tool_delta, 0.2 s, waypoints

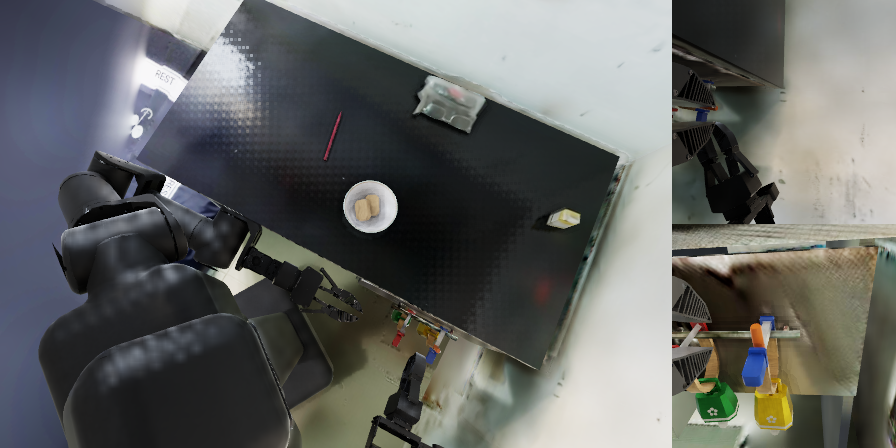R 196 888 -143, 41 47 78, -23 88 -41, 20. L 41 768 -27, 88 14 -45, -46 0 -89, 12. Camera 808, 0 98 21, 100 0 0

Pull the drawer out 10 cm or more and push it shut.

done
